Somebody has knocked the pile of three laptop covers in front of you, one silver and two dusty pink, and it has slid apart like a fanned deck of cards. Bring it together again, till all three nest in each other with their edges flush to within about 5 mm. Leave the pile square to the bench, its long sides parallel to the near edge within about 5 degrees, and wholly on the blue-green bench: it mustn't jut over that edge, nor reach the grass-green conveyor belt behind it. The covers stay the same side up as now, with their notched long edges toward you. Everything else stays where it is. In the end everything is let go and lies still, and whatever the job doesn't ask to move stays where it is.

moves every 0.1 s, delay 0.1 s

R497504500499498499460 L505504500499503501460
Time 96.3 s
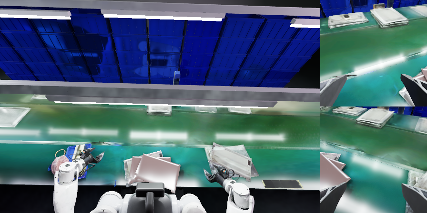C547 R595747334468559574592500539080e584735219 L393743362530556578593500464080e391737242

R494508500498497498460 L509508500499506502460
R492510499498496498460 L511512499498507503460
R491510499498495498460 L510513499498507503460
R492511499498495498466 L511512499498507503464e492484497
R494508500498497498483 L507509499499504502480e493485497
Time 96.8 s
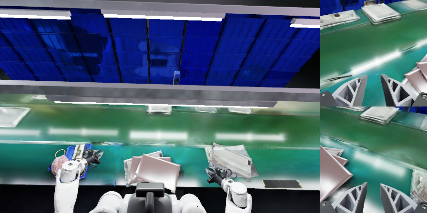C547 R592751334466562571590499544009e585734219 L398747362536558573589503454011e389735242

R494508500498497498500 L507510499498505502500
R492509500498496498500 L509510499498506503500
R492510499498496498500 L510511499498507503500
R492510499498496498500 L511511499498507503500
R492510499498496498500 L511512499498507503500
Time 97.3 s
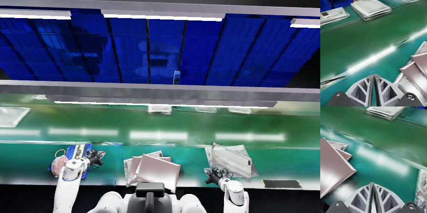C547 R588755334464565567587498549000e586732219 L403752362540561568583506445000e386729242

R494507500498497498500 L508509499499505502500
R494508500498497498500 L507509499499505502500
R493509500498496498500 L509510500498506502500
R492510499498495498500 L511512499498507502500
R492510499498495498500 L510512499498507503500
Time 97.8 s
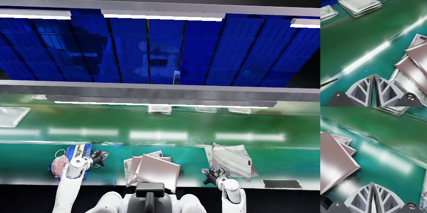C547 R585759333462568563584497555000e587731220 L407756362545564562577508436000e384727244

R492511499498496498500 L510512499498507503500
R494508500499497498500e501502503 L508508499499505502500
R494507500499497498500 L508509499498505502500
R492507501499496498500 L509510499498506503500
R492509500498495498500 L510512499498507503500
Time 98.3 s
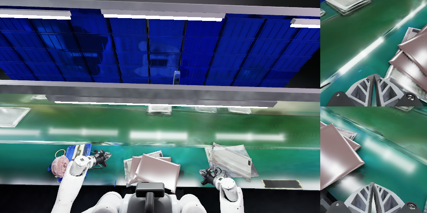C547 R582764333460571558580496560000e589730220 L412761362548568556569510428000e381724247

R492509500498495498500 L511512499498507503500
R492510500498496498500 L511512499498507503500
R495508500499497498500 L507508499499505502500
R494507499499496498500 L506509499499505502500
R493509499498496498500 L509510500499506502500
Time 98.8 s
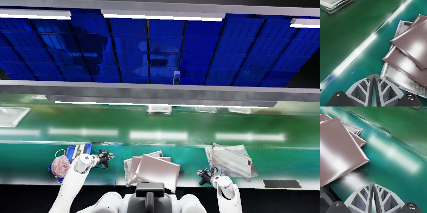C547 R578768333459573554576495565000e591729222 L417765362551571549560511421000e379720252

R492510500498496497500 L511512499498507503500
R492510500498496497500 L510512499498507503500
R492510499498495498500 L510511500498507503500
R494507499498496499500 L506508500499504502500
R495507500498497498500 L507507500499504502500
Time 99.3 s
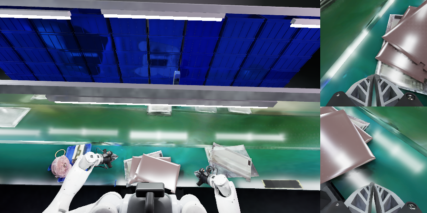C547 R575772333458576549571494571000e594728224 L422771361552575541550512414000e376716258

R494509500498497498500 L509509500499506503500
R492510499498496498500 L511510500499507503500
R492510499498495497500 L510510500498507503500
R492510499498495497500 L510511499498507503500
R494507500499497498500 L507508500499505502500
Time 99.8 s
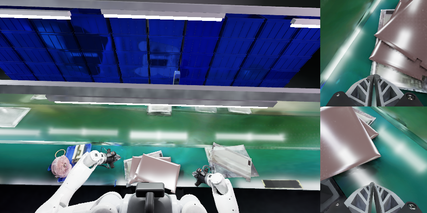C547 R571777332458580543566494575000e596726226 L427775361553578533540512409000e375710264

R494507500499497499500 L507508499499505502500
R493509499498496498500 L508510499499506503500
R493510500498495498500 L510511499498507503500
R493510500498495498500 L510512499498507503500
R493510500498496497500 L510512499498507503500
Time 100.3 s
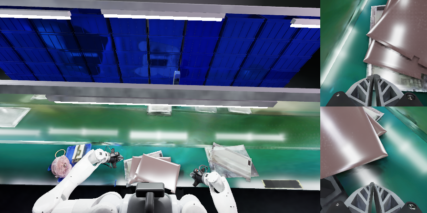C547 R568781332457582538561495579000e599725229 L432779361553581526529512405000e374704273

R495507501499497498500 L507509498498505502500
R494506501499497498500 L506509498498505502500
R494508501499496498500 L508511499498506503500
R493509500498495498500 L510512499498507503500
R493509501499496498500 L510512498498507503500
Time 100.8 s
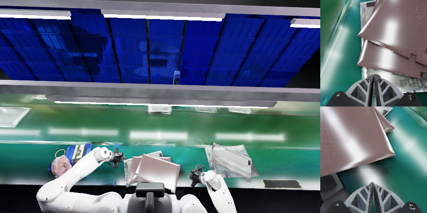C547 R564786331458584533556496583000e602724233 L437784361552584519518511402000e375696283

R493509501499496497500 L509512498498506503500
R495506501499497498500 L507508499499505502500
R495506501499496498500 L507508500499505502500
R494508501498496498500 L508509500499506503500
R494509501498496497500 L510511500499507503500
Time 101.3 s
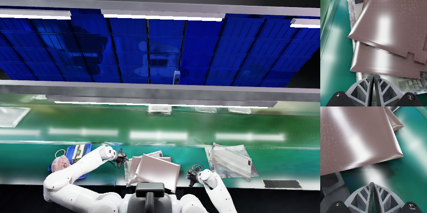C547 R561790331458586528550496586000e606722238 L441789361549586511507509401000e378692293

R494509502499496497500 L511511500499507503500
R493509501499496498500 L511511500498507503500
R496506501499497498500 L508507500499505502500
R496506502499497498500 L507508500499505502500
R494508501499496498500 L508509500499506502500
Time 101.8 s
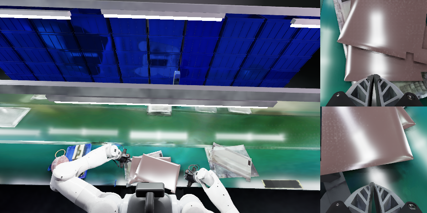C547 R558794331460589523545497589000e609721244 L446793361546589504496507400000e383690303

R494508501498496498500 L510510500499506503500
R495507502498496498500 L509509500499506503500
R496506502499496498500 L508508500499505502500
R496506502500497498500 L507507500499505502500
R496504502500498498500 L505506500499504502500
